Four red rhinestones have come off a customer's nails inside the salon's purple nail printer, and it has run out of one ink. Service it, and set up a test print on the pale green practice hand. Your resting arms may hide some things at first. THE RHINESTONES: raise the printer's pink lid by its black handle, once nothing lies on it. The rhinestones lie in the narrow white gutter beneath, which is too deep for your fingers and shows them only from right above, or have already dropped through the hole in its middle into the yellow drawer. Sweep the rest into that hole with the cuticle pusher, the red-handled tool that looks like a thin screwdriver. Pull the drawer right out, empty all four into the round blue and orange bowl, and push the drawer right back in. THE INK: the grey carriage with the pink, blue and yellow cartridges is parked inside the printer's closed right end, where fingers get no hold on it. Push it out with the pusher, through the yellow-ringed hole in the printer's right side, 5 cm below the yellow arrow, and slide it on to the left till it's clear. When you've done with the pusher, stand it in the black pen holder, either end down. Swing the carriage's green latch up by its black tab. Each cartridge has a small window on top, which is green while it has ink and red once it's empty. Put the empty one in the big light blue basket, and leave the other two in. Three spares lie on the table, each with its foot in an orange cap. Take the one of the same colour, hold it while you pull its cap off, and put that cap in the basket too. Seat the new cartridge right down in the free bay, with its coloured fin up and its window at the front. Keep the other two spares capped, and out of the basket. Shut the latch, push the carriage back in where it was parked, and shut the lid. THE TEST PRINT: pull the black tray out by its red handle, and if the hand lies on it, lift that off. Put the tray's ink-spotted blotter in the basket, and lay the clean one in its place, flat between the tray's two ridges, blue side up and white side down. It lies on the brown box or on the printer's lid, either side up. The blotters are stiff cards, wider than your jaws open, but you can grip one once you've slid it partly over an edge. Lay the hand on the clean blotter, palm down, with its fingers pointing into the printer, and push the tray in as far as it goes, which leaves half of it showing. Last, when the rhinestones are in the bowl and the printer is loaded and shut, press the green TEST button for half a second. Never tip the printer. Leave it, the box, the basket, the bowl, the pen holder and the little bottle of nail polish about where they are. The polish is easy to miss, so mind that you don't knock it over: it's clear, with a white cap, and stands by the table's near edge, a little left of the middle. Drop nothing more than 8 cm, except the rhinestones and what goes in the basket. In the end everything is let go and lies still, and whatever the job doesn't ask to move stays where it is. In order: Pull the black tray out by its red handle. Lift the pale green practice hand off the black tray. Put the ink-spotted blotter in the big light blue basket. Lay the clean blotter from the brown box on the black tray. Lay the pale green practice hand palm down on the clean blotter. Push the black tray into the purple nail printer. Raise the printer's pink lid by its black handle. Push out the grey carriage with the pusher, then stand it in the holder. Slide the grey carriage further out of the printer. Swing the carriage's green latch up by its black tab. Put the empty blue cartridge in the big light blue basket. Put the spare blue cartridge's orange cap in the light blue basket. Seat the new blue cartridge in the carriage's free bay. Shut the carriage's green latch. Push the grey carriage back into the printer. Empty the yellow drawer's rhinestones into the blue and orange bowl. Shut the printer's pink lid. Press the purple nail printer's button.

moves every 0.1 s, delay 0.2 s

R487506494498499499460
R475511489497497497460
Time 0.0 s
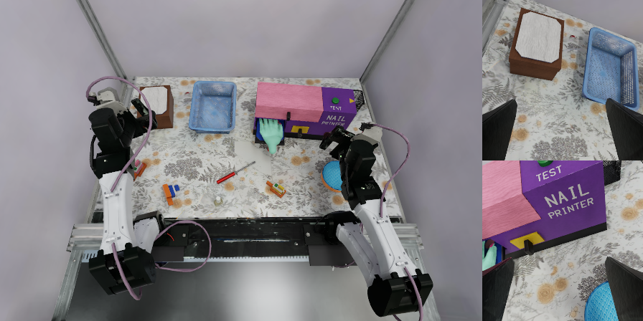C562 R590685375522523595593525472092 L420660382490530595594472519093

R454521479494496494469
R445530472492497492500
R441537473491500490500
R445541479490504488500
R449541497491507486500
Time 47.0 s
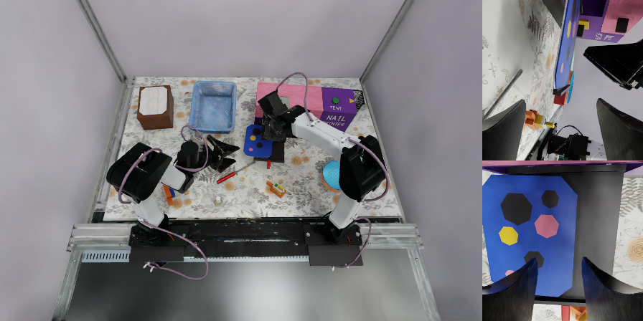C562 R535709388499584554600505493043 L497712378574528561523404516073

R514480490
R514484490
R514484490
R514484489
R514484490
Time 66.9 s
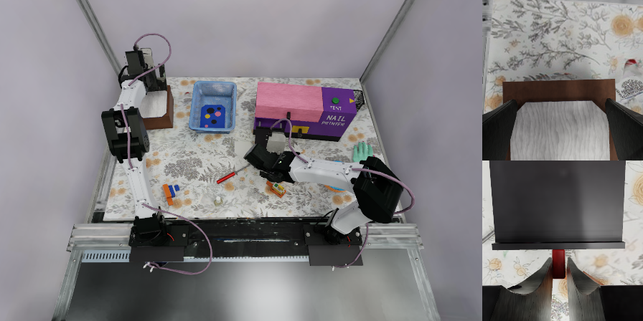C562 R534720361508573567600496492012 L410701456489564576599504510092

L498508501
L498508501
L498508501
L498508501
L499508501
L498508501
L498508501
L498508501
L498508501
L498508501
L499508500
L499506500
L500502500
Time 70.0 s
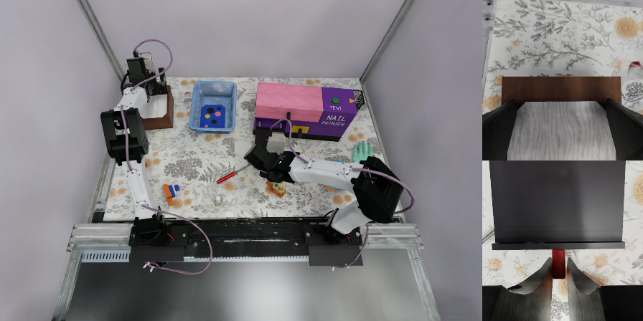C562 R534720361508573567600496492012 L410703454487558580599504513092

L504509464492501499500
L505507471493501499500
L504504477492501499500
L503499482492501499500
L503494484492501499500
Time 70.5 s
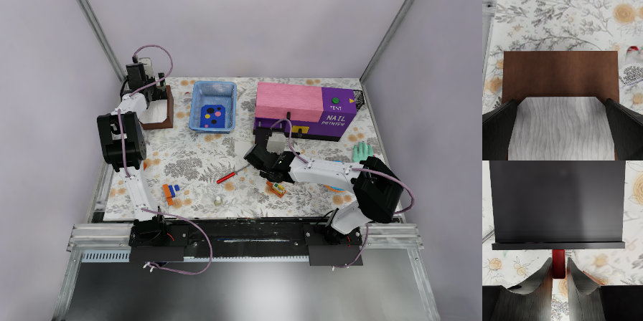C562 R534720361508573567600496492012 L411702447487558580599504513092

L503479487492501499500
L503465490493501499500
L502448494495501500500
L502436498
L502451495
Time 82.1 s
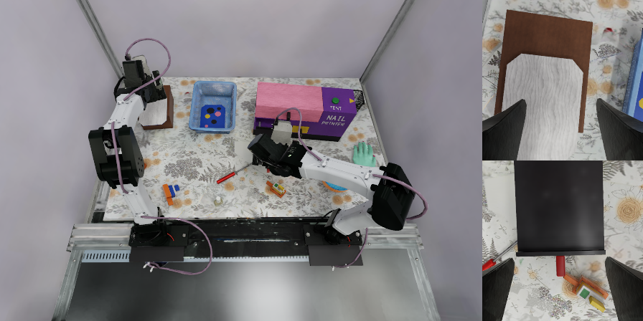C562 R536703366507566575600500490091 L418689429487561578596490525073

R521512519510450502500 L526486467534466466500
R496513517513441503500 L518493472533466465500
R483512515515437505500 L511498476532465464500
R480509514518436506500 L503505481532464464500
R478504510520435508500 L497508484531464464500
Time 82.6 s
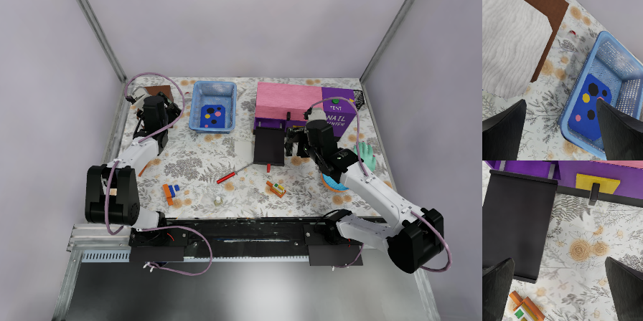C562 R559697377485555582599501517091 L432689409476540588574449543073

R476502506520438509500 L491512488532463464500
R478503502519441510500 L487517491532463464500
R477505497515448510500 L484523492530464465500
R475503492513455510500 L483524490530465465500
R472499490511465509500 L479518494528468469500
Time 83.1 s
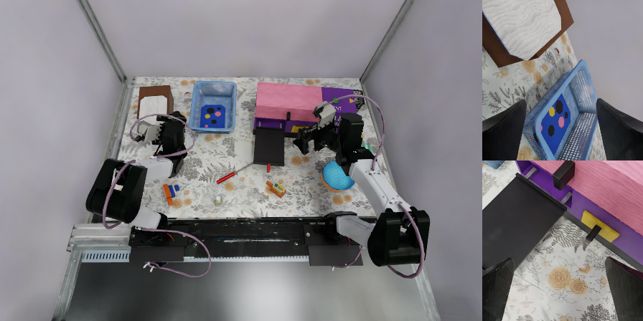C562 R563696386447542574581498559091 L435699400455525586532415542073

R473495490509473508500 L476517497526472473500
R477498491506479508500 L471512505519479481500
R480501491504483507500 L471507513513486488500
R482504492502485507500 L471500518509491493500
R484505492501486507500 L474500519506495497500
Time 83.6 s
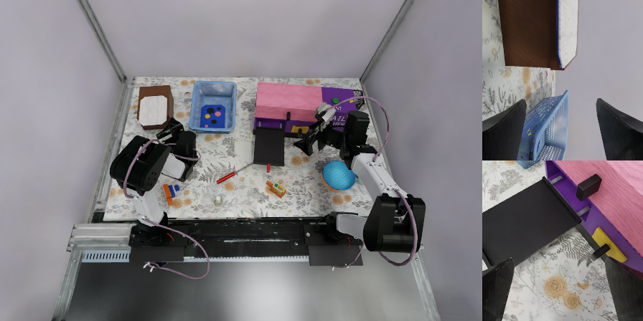C562 R560695386430534563565494576091 L431710399438521576494403522073

R484506492500487507500 L482507517
R484506492500487507500 L486511516
R485506492500487507500 L488512515
R485506492500487507500 L489510514
R485506492500488507500 L493510509497501501500
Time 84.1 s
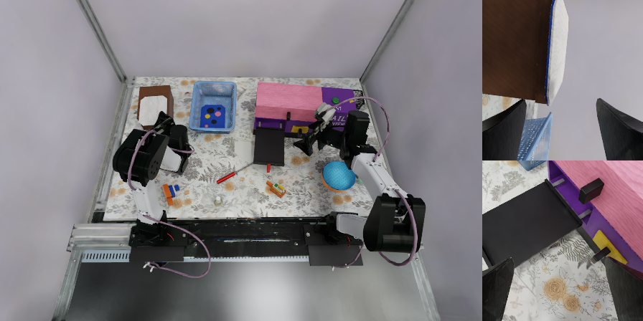C562 R560695386429533562564493576091 L422709405434518573488402513073

R485507493500488507500 L497511505497501501500
R485507493500488507500 L499511502496501501500
R485507492500488507500 L498512501496501502500
R485507492499488507500 L498512501496500502500
R485508492499488507500 L498512500496500502500
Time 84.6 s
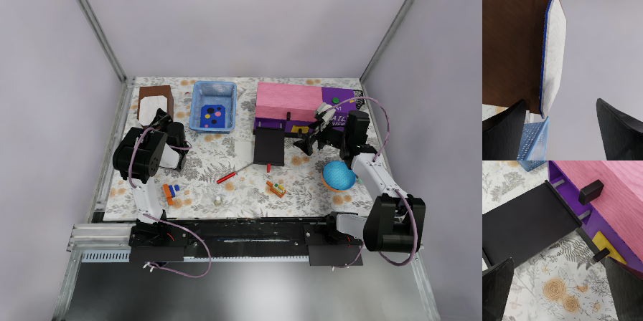C562 R560694386429533562564492577091 L421708408434517573487401512073

R485508492499488507500 L497512500496500502500
R485508492499488507500 L497512500496500502500
R485508491499488507500 L497512500496500502500
R485508492499488507500 L497512500496499502500
R485507491499488506500 L497512500497499502500
R486506490499489506500 L497511500497499501500
R486505490499489506500 L498507500
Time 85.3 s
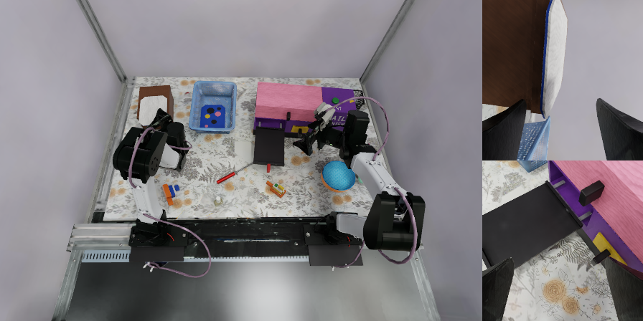C562 R559695387428533562563493577091 L421709408435518574488402513073

R486505490499489506500 L497505500
R486506490499489506500 L497505500
R486506490499489506500 L497506499
R486506490499489506500 L498506499
R486506490499489506500 L497506499
R486505490499489506500 L497506499
R487505490499490506500 L497506499
R489504490499491505500 L497506499
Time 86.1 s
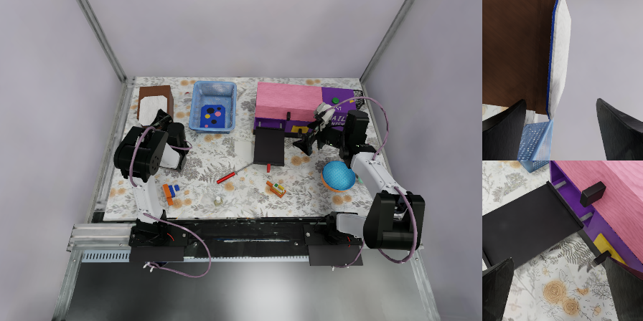C562 R559695387427532561562493578091 L421710408435518573488402514073

R490503490500492505500 L497506499
R491504490499493504500 L498505499
R491504490499493504500 L499505500
R492505490498493504500 L499504500
R492505490498493504500 L499503500
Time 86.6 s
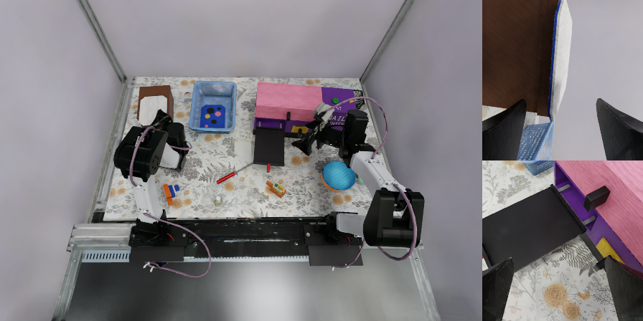C562 R558695387425531559560493580091 L420710408434518573488402514073

R492505490498494504500 L499502500
R492505490498494504500
R492505490498494504500
R492505490498494504500
R492505490498494504500
R492505490498494504500
R493504490498494504500
R494503493498495503500
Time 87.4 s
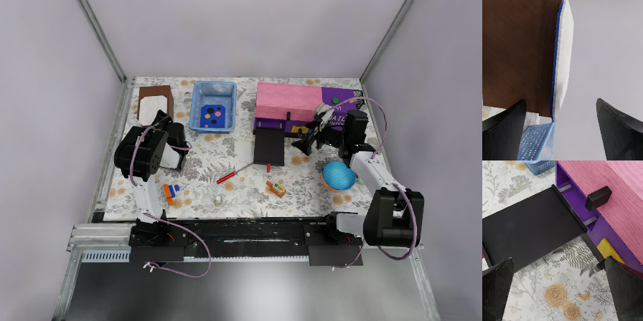C562 R557695387425530558559493580091 L420711408434519573488402515073

R496501496499497502500
R498500497
R498500498
R499500498
R499500498
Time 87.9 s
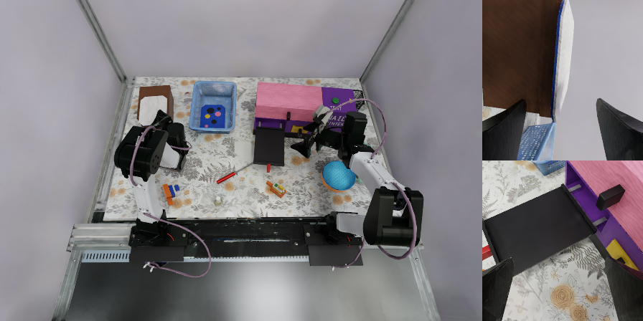C562 R556696385422529555557496582091 L420711408434519573488402515073

R499500498
R499500498 L500499499500500500460
R499500498 L500496499500500500460
R499500498 L500494499500500500460
L500492499500500500466
L500489499500500500471
L500485500501500500487
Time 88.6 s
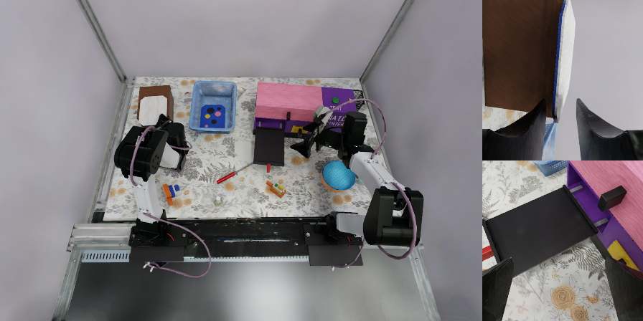C562 R556696385421529554556496583091 L420711408434519573489402516022

L500488498
L501495497497501501500
L501493497497501501500
L501491497
L502487496
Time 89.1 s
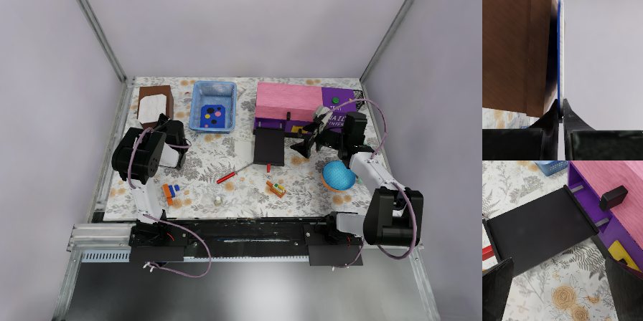C562 R556696384421529554556496583091 L420707409434517573488402513004

L503483496
L507472492
L512462488
L519453483499505506498
L525451480497508513498
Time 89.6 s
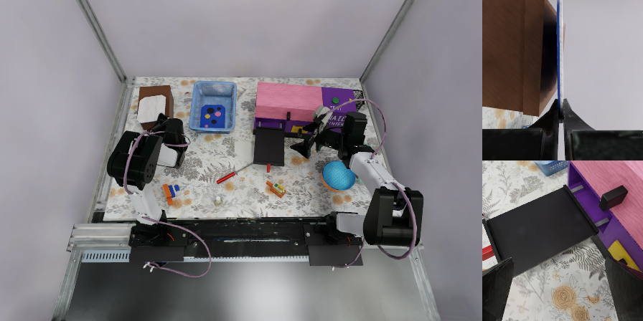C562 R556696384421529554556496583091 L420704407433520572489402517004

L528463479491514524498
L529479477486518533498
L529491477482521539498
L532489479482524542498
L536481481484527542498
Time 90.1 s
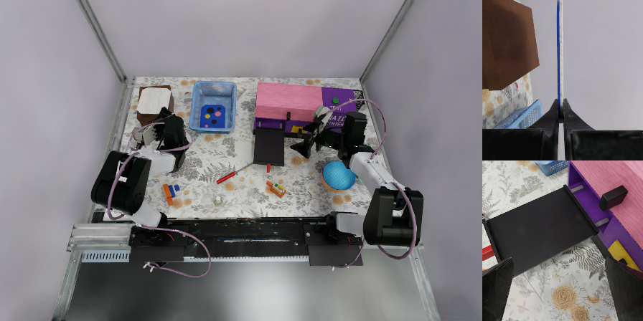C562 R556696384421529554556496583091 L427688402439513578512404524004

L537478481486528542498
L538483480485528543498
L538492480483528545498
L540500479482527547498
L540502479484527548497
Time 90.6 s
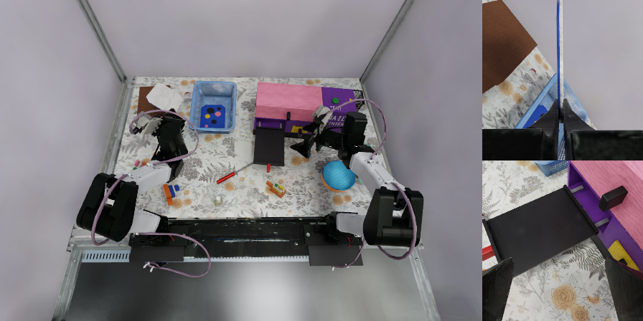C562 R556696384421529554556496583091 L438677398459505591560426531004

L541500480488526548497
L541497481492526548497
L541494482497525547497
L541491482501525547497
L540490483506525546497
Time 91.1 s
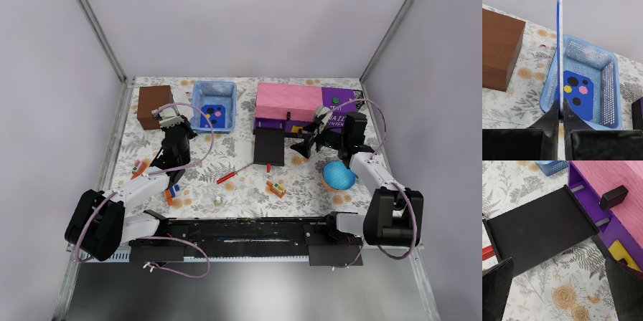C562 R556696384421529554556496583091 L453677393484510598596477518004

L539490483510525545497
L539493483514525544497
L539496482516525542497
L540500481518525542497
L540501482519525541497
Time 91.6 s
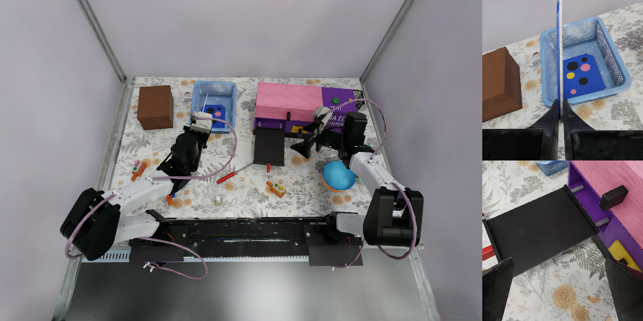C562 R556696384421529554556496583091 L471677388510508599594533488004

L540498482520526540497
L540496482520526540497
L541495481520526539497
L542498480520527539497
L542500479519527539497
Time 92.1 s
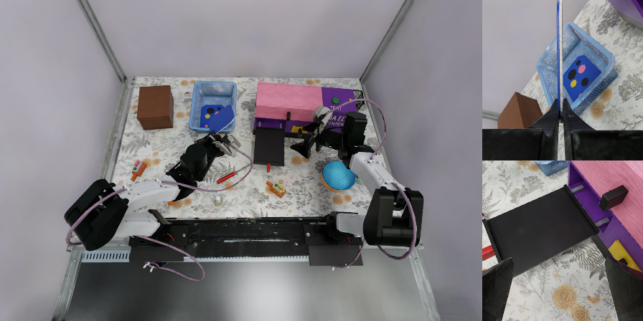C562 R556696384421529554556496583091 L487682381535508593557578472004

L542501480519527539497
L542506482517525536497
L544508485515523532497
L541510490512517522498
L537511493509512513498
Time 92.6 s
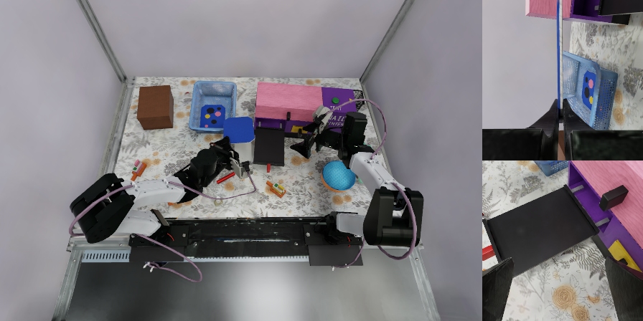C562 R556696384421529554556496583092 L501689374556517581503597477004

L532510497507508504498
L530505500506505497497
L527496503506503492497
L527491503506502490497
L519489500504502491498
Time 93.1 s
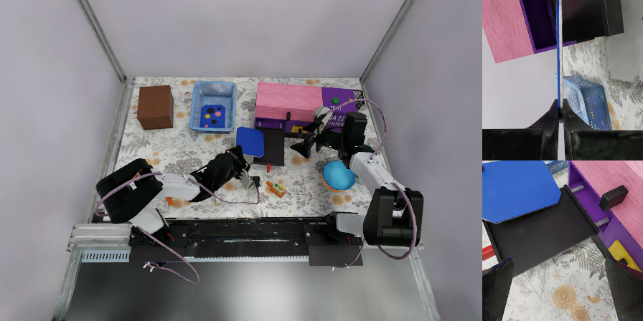C562 R556696384421529554556496583092 L512702372560529575477596482004

L514488498503502492498
L509487497502502492498
L508486497502502493498
L508486497502502493498
L508486497502502493498
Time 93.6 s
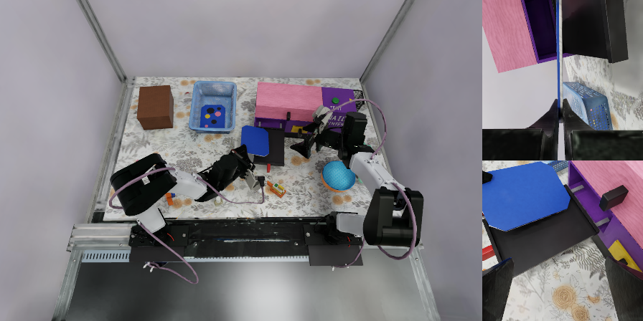C562 R556696384421529554556496583092 L515703373561526575479596484004

L508486497502502493498
L508486497502502493498
L508486497502502493498
L508486497502502493498
L507487497502501493498
L506489498502501494498
L504492499501500495498
L502495500500500496498
L501497500
L501498500
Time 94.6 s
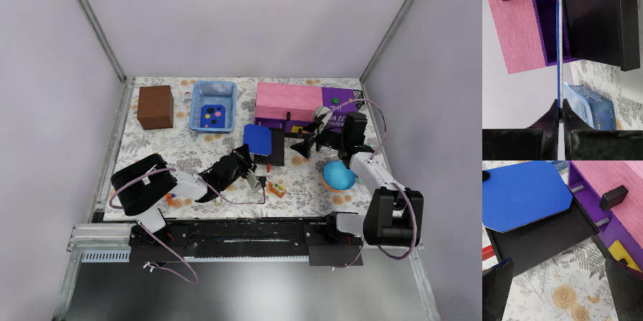C562 R556696384421529554556496583092 L517701372563521575482598487004

hold
hold
L501502500
L502505501
L503509501500500498497
L503511501
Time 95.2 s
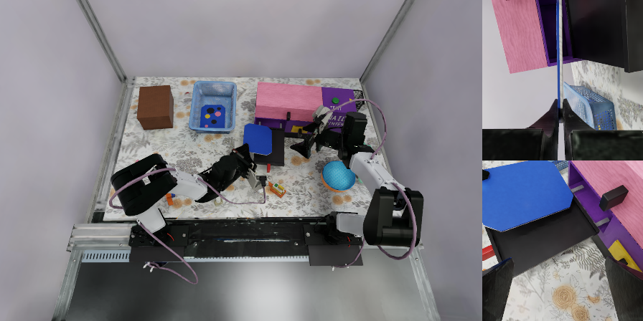C562 R556696384421529554556496583092 L517700373563520575484598487004

L502507500
L501504499
L502503499501501498497
L502507498
L502510498
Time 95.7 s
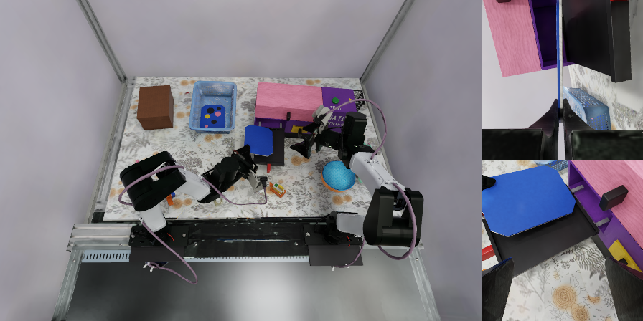C562 R556696384421529554556496583092 L518703373563519575485598487004

L501508498
L500504498
L499502498
L499502498
L499503498
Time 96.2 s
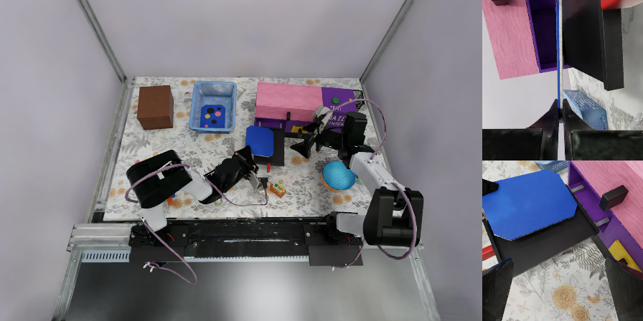C562 R556696384421529554556496583092 L519705373564518575486598488004

L499504498
L499504498
L499504498
L499504498
L499504498
L499504498
L499504498
L498504498
L498503498
L498503498
L498503498
L498504498
L498505497
L497505498
L497505498
L497504499
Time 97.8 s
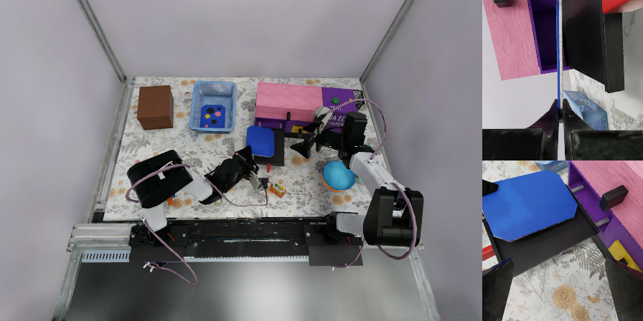C562 R556696384421529554556496583092 L520705373564518575487598488004

L497503499
L497503499
L497503499
L497504499
L497504499
L497503499
L498502499
L498502499
L498502500
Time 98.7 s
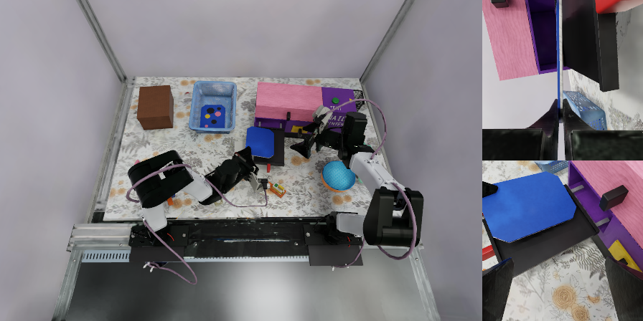C562 R556696384421529554556496583092 L520705372564518574486598488004

L498502500
L498502500
L498502500
L498502500
L498502500
L498502500
L498501500
L498501500
hold
L499501500500499500540
L499501500500499500540
L499501500500499500540
L499502500500499501530
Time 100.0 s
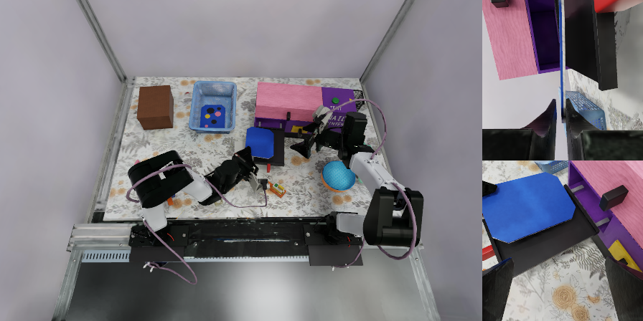C562 R556696384421529554556496583092 L519705372564518574487598488025

L499502500499499501526
L499502500499500501516
L499502501
L498502500
L498502501
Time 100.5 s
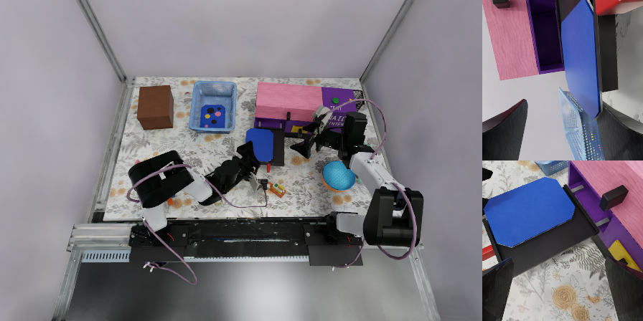C562 R556696384421529554556496583092 L520705372565518574487598488070

L498502501
L498504501
L499507501
L491508500
L484508500
L474503500
L468498501
L467492504498500498500
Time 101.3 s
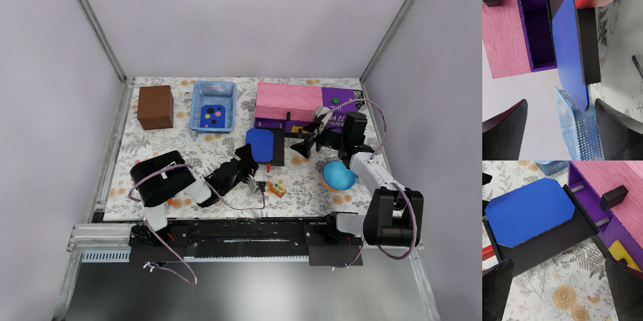C562 R556696384421529554556496583092 L517709371564520574485598486070

L470487505495501497500
L483490509482501497500
L492503510468502499500
L499517510456503501500
L501525509449504503500
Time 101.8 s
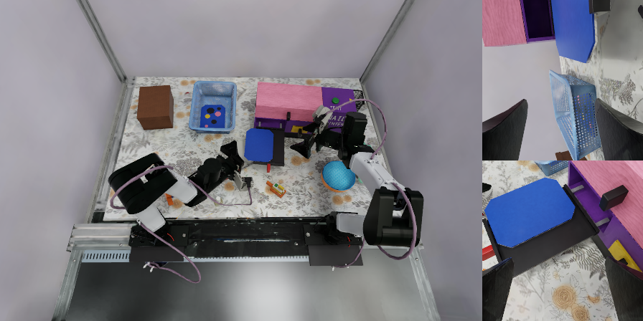C562 R556696384421529554556496583092 L505706374563522574489597480070

L498535503443504504500
L494539496440505505500
L494540492439505504500
L493540488438505504500
L492535484439505503500
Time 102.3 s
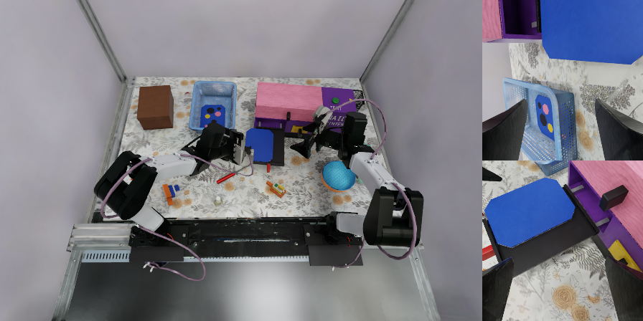C562 R556696384421529554556496583092 L506705386565551556494577436070

L493528481441504502500
L496521477449504500500
L500517473455504500500
L506513468466504500500
L512508470476503499500
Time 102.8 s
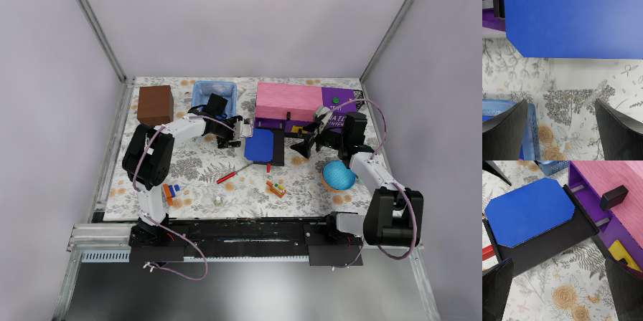C562 R556696384421529554556496583092 L505715393565574519493530405070

L509501474484502499500
L505496480489501498500
L504494484491502498500
L501495487492502499500
L501495488493502499500
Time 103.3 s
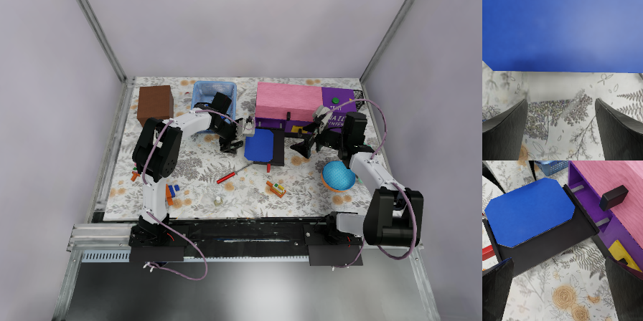C562 R556696384421529554556496583092 L507719390565576504493512401070

L501495489493502499500
L501495489494502499500
L501495489494502499500
L501495489494502499500
L501495489494502499500
L501495489494502499500
L501495490494502499500
L500496491495502499500
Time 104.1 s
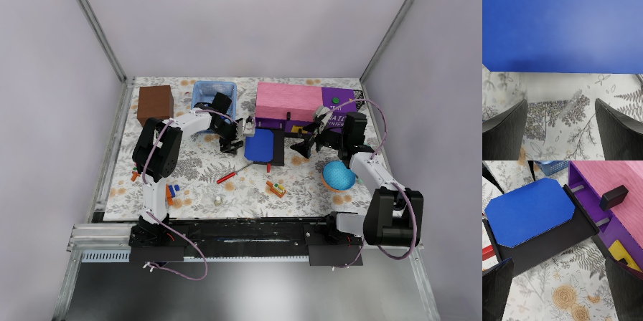C562 R556696384421529554556496583092 L508719389565576503493510401070

L500498493496501500500
L499501494497501500500
L499501496
L499501497
L499501497
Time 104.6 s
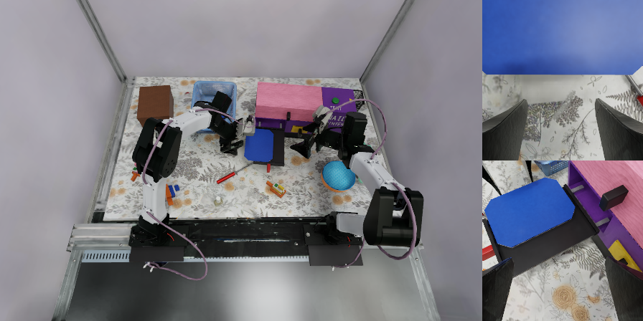C562 R556696384421529554556496583092 L508718388566575500492507401070

L499501497
L499501497
L499501498
hold
hold
hold
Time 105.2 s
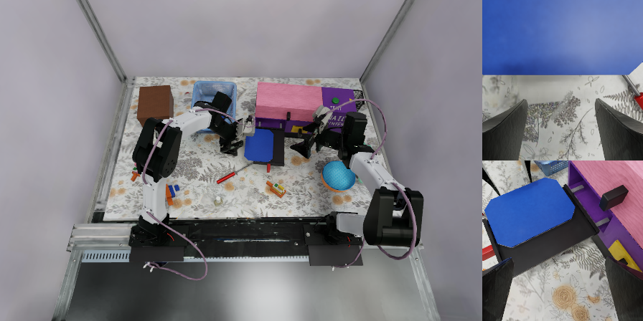C562 R556696384421529554556496583092 L508718387566575499492505400070

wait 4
L506500500
L513500499
L519500498
L522500498
L522499499
L522499503
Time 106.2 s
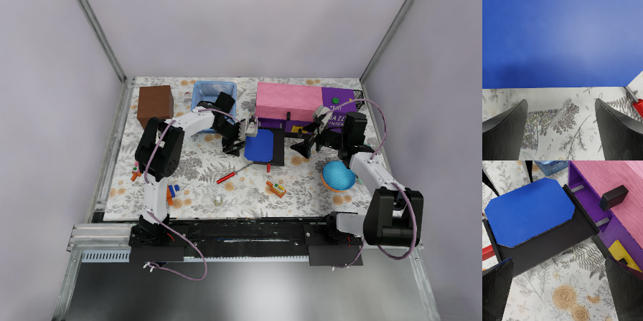C562 R556696384421529554556496583092 L511718386566575497490504401070

L520499505502497500500
L519499506502497500500
L515500506503497501500
L512500507503497501500
L511500507503497501500
